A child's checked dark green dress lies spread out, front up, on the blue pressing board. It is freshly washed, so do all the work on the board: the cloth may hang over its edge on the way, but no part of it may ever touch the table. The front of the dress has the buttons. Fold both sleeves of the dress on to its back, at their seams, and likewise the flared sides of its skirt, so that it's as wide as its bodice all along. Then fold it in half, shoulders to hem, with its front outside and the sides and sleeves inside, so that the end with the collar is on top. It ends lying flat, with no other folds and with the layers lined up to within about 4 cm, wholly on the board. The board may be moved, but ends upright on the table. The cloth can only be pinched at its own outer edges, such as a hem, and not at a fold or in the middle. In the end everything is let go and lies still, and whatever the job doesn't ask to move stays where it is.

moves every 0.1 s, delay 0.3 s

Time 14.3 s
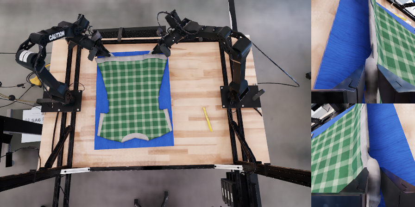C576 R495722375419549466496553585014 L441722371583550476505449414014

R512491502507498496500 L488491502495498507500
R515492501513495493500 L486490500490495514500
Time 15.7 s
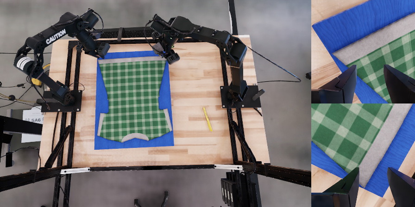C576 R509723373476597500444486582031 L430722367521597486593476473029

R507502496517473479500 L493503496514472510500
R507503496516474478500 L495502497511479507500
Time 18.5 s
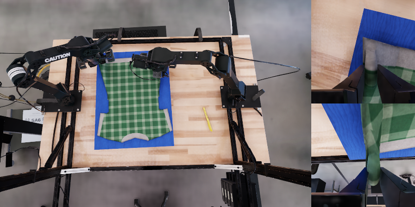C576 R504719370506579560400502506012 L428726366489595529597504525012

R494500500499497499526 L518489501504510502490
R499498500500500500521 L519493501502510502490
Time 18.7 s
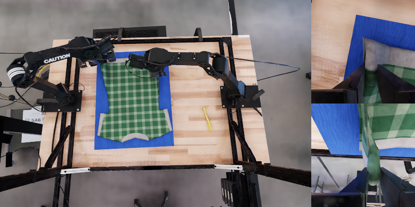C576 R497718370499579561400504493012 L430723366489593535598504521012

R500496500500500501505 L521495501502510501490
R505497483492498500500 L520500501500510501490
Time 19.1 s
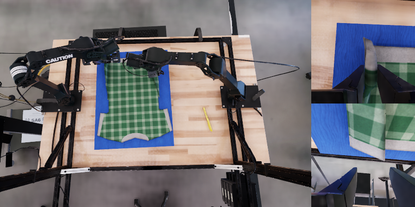C576 R494718370497580560401505489036 L438719366492591540600505507012

R517507437470495499500 L512502501499506501490
R519507433468495498494 L506501500499503501527
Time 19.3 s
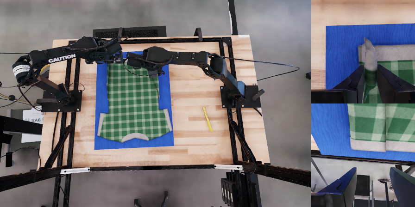C576 R495717367496584555401504487037 L442719366495591541600506500012

R520507432468496496494 L503499500500501500527
R519507433469497495493 L501498500500500500521
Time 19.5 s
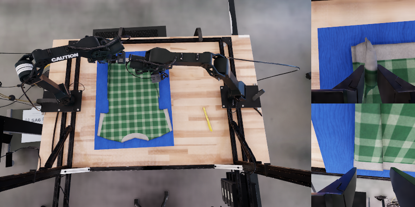C576 R498718356495592539401502484037 L445720366496592540600506495012

R520507433468498495500 L500497500
R520507433468498494500 L497497482497501497500
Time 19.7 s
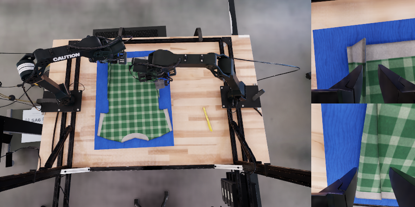C576 R502720342496599517402500481034 L446720366496592540600507493025

R520506434469499493500 L493499464494501495500
R519505434470500491500 L489504445490502495500
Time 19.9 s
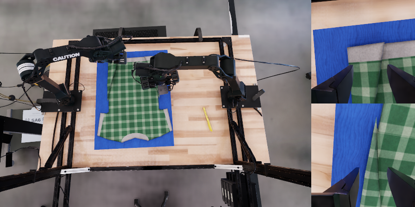C576 R506722328500600495402499479030 L446719366496592540600507493037

R519505435470501491500 L487507435488502494500
R515504448476500493500 L486508431487502495494
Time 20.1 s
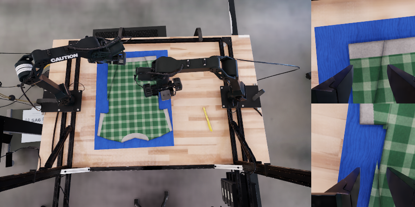C576 R510723315505596474402499479029 L445719362499593538600504492037

R511504462482500494500 L486507431487502497494
R504500481491500497500 L486507432487501500494
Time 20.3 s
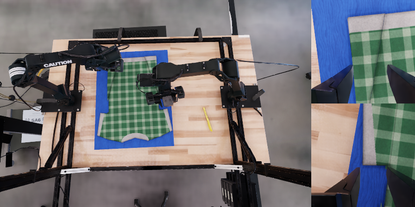C576 R514724301510588454402501480029 L443719350503595531600500491037

R502501494497500499500 L485507432487501501500
L485507432488500503500
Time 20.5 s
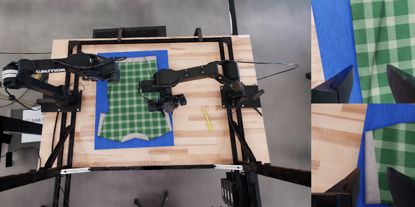C576 R517725291514580441402502480029 L441720336507597523599496490034

L485508431489500505500
L485507432490500506500
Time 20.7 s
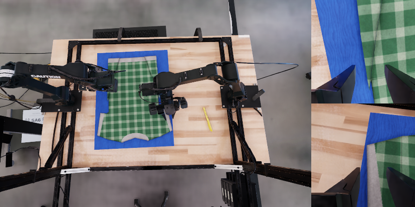C576 R518725288516576437402504480029 L438721322507599515599495490031

L485507434491500507500
L489505447493500506500
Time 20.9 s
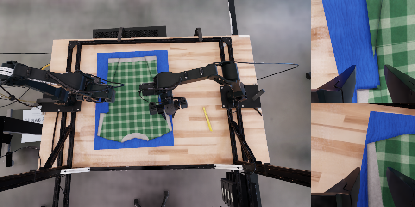C576 R518725288516576437402504480029 L435723309505600507599496490030

L492504459495500505500
L496502479497500503500
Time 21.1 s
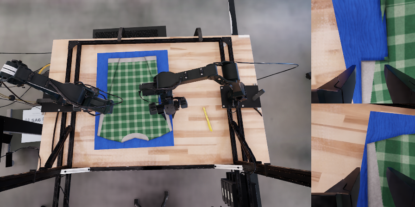C576 R518725288516576437402503480029 L432724295501600501600499490030

L498501493
hold
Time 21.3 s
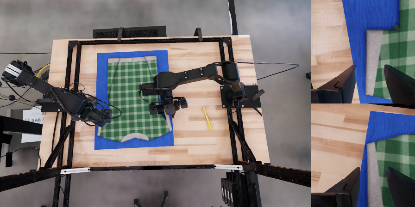C576 R518725288515576437402503480029 L430725285497600497600503491030

hold
hold
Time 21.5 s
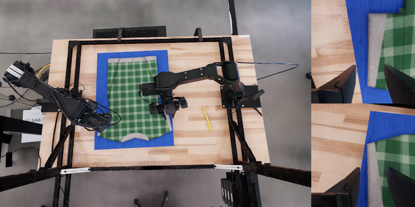C576 R518725288515576437402503480029 L430726282495600495599504491030

hold
R499509501 L502509500
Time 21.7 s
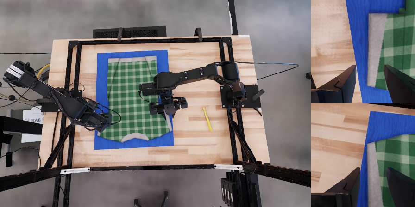C576 R518725288515576437402503480029 L430726282495600495599505491030

R499518504 L505519500
R499521503 L503521500
R500519502 L502518500
R500511500500499500471 L501510499500500500470
